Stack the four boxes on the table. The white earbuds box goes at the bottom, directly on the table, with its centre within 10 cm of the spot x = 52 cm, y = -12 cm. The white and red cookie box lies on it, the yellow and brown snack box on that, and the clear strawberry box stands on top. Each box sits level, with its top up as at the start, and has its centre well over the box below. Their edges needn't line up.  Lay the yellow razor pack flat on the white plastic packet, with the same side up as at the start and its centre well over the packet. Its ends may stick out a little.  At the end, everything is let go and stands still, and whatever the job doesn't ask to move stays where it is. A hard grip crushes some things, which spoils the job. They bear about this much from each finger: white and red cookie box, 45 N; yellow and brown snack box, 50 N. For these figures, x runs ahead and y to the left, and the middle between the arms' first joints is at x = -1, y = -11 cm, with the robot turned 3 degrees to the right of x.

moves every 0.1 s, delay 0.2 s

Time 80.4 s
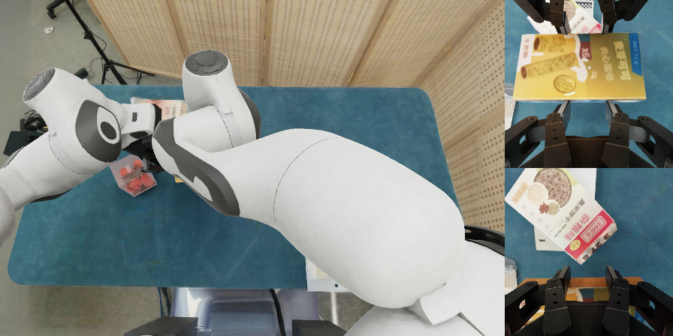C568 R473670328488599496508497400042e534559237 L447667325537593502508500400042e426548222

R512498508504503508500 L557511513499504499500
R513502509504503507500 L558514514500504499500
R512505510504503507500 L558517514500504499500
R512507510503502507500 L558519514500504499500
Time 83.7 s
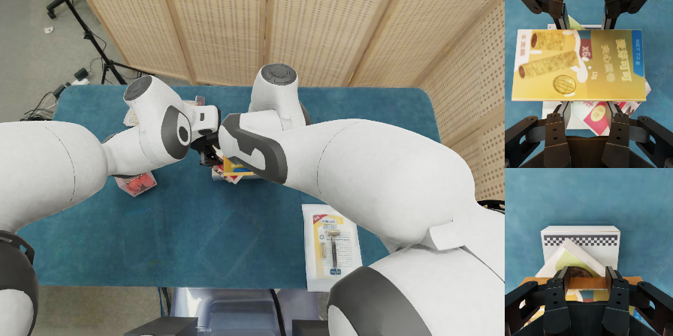C568 R500688338487599497504498400042e541563245 L474688336538593499504498400042e426560246

R519476498502500504500 L465490495502499503500
R510462496502498505500 L456487491502497503500
R497451492501497505500 L452485485502496503500
R492456490500497505500 L462486483502497503500
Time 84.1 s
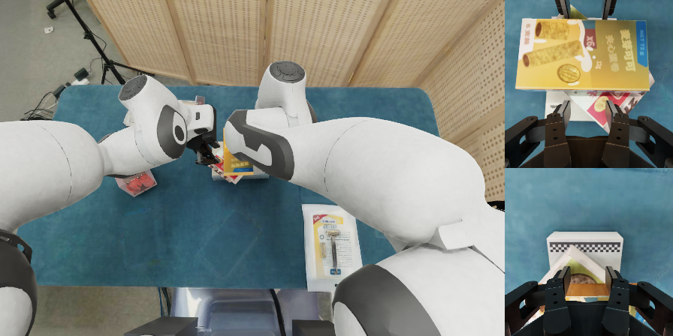C568 R505684340486599498504499400042e542561243 L466687337536593501507498400042e425559244

R479463489499496506500 L465485481501497502500
R469471490499494507500 L466485480501496502500
R460477491498493508500 L463485479501495502500
R466483493499494507500 L468487481501496502500
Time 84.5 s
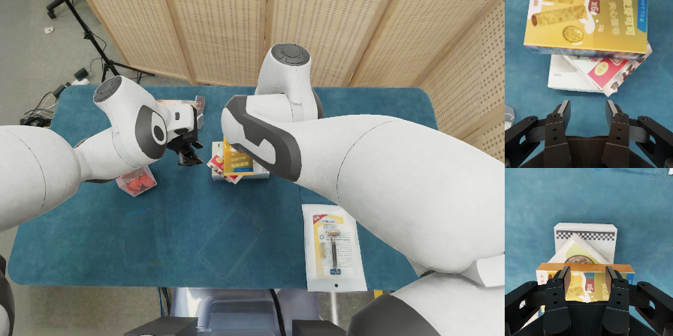C568 R500674339484599498508499400042e542558239 L456685335535594502512498401042e423557241

R463488494499494507500 L467487481501496502500
R460492495499494507500 L466487481501496502500
R455495495498493507500 L462487480501495502500
R461498497498494507500 L468488482502496501500
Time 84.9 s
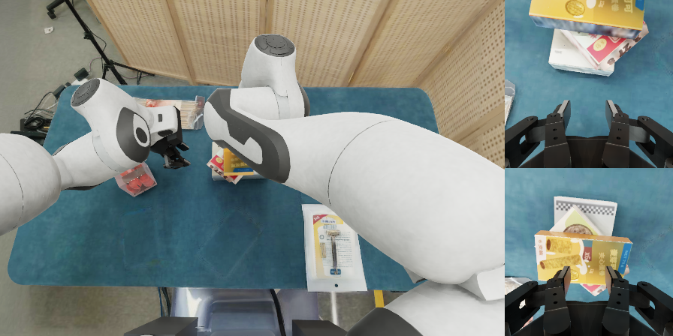C568 R489669337480598496514499401042e541558239 L446683333533594504518498402042e422554236

R459502498498494507500 L467488481502496501500
R457504499498493508500 L466487480501496502500
R452506499497492508500 L463487479501495502500
R460505499498494507500 L470488482501496502500
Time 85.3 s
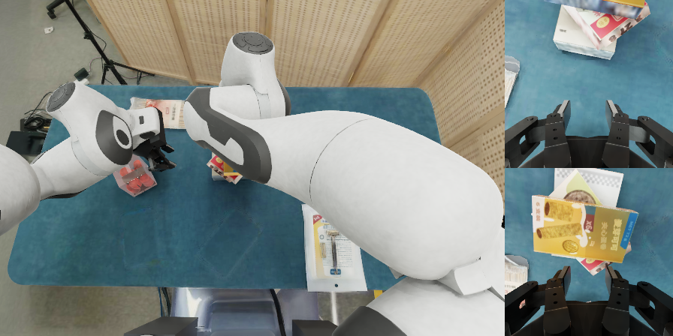C568 R477669336477597494521498402042e538560241 L436682330532595506524498403042e421552232

R458506500498494507500 L468488481501496502500
R456507499498493508500 L467488481501496502500
R451507499497492508500 L463488480501495502500
R459506499497494507500 L469489482501496502500
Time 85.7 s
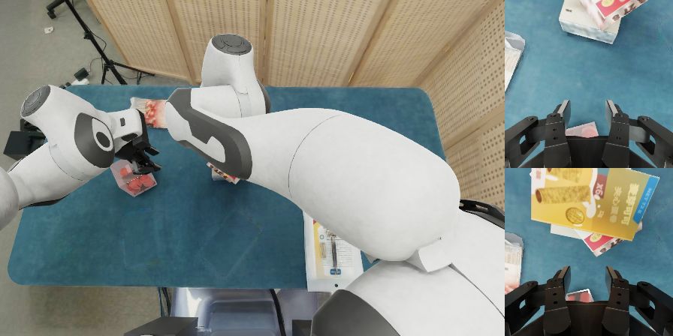C568 R466670335474596491527498404042e535564245 L427679328530595507530498405042e420551229

R457507499498494507500 L468490481501496502500
R455508499498493508500 L468490480501496502500
R451509498498492508500 L464491479501495503500
R459507499498493507500 L470491481501497502500
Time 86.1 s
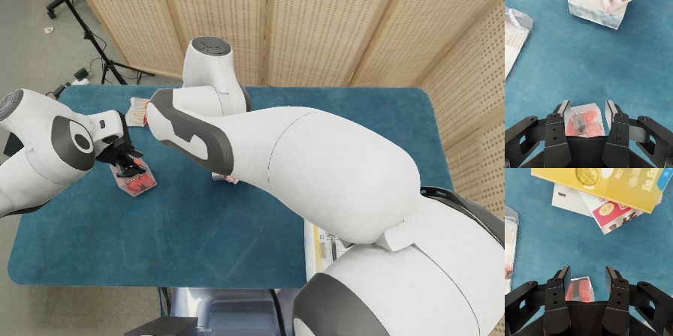C568 R454672335470595488533498406042e532569249 L417678325529595509537498407042e419550226

R457508499497493507500 L468492481501497503500
R455509499497493507500 L467493481501496503500
R452510499498492508500 L464494480501496503500
R457509500498493507500 L469495481500497503500
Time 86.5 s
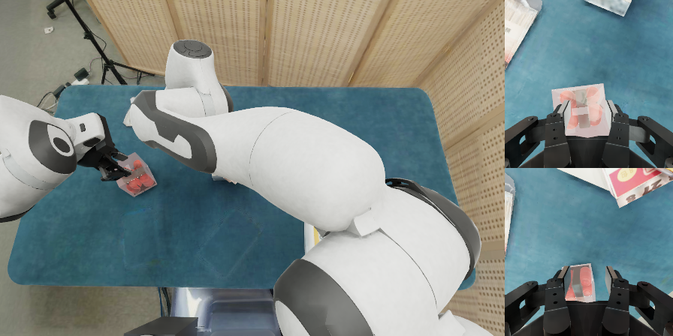C568 R441675334467593483540498408042e527575253 L406677323527596511544498410042e418549224

R461510499498494506500 L473499482500498503500
R466510500498494506500 L479502483500499503500
R470509500499495505500 L483505485500499503500
R473507500499495505500 L485506486500500503500
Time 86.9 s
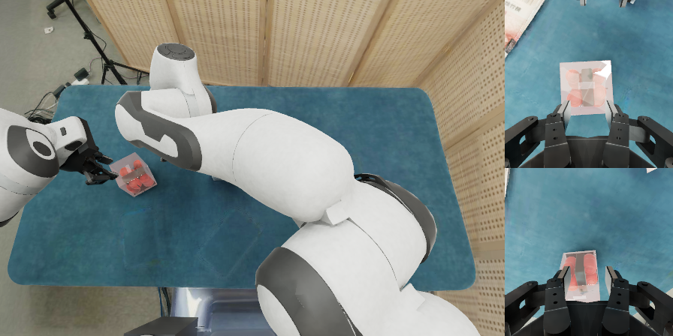C568 R430678333464591480545498411042e523582256 L398677320526596512549498413042e417549223

R477506499499496504500 L486506488501500504500
R480505499500496504500 L487505490501501504500
R482504499500496504500 L488505492501501504500
R483504498500496503500 L488506492501501503500
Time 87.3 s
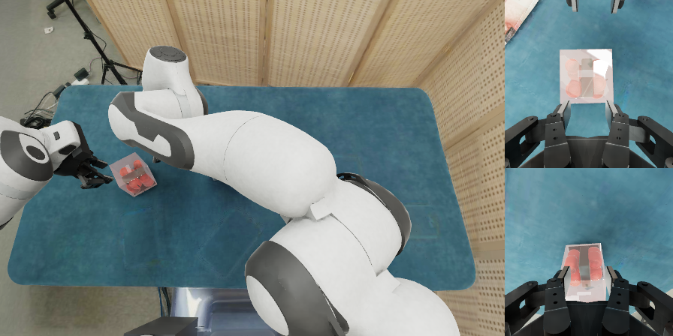C568 R426679334463590479546498411042e521586258 L395678318525596512551497414042e416549223

R484504498500496503500 L488506493501501504500
R484504498500496503500 L487507493501501504500
R486503498500496503500 L489507494501501503500
R489502498500497502500 L491506494501502503500
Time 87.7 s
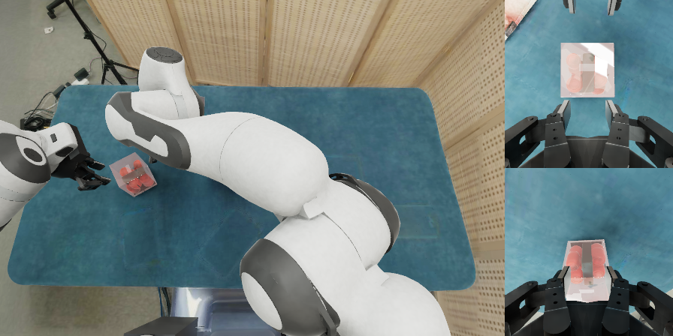C568 R423680334462590478548499412042e519588259 L393679318525596513552498415042e416549223

R491502498500497502500 L493505495501502503500
R493501498500498502500 L494504496501502503500
R493501497501498502500 L495504496501503503500
R493501497 L495504496501503503500
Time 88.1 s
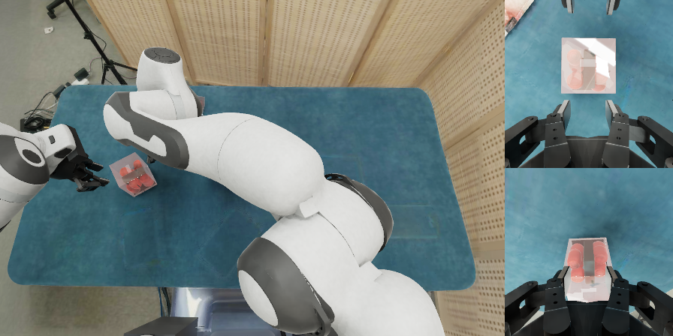C568 R422681334462590477549499413042e519590259 L392679317525596512552498415042e416549223

R493501497501498502500 L495504496501502503500
R494501497 L495504496501502503500
R494501497 L495503496501502503500
R494501497 L495503496501502503500
R494501497 L495503496501502503500
R494501497 L495503496501502503500
R494501497 L495503496501502503500
R495501498 L496503496501502503500
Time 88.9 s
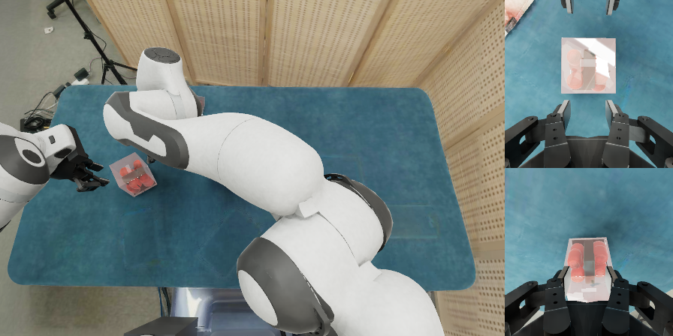C568 R421681334462590477550499413042e518590259 L392679317524596513552498415042e416549223

R497501500 L497502496
R499501502 L499501498
R501501502
R501500502
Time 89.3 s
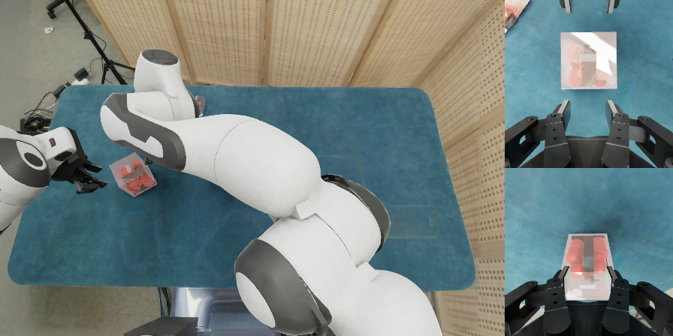C568 R420681333461589477551500414042e518590259 L391680316523597513551499414042e416549223

hold
hold
hold
hold
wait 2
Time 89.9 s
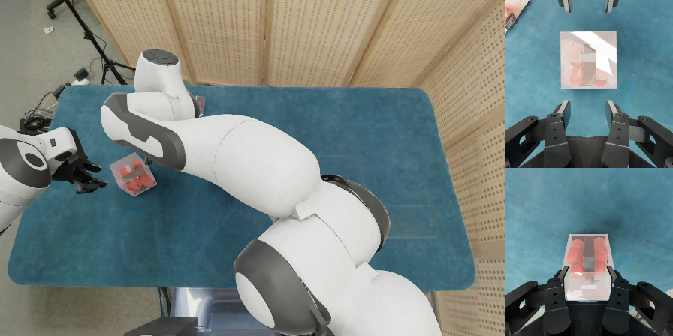C568 R420681333460589477550500414042e518590259 L391680316522597513551500414042e416549223

hold
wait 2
R500515502 L501513502
R500529504 L501528504
R499531505 L501530505
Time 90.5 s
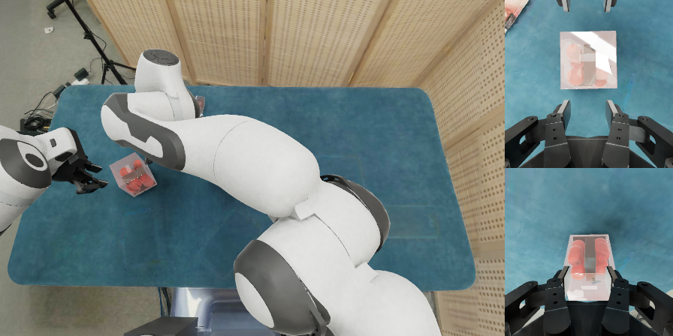C568 R420681333461589477550500413042e517591259 L391681316522597513551500414042e415549224

R498532503 L502533506
R497527503 L502531507
R496522503 L502527507
R496518504 L502524508
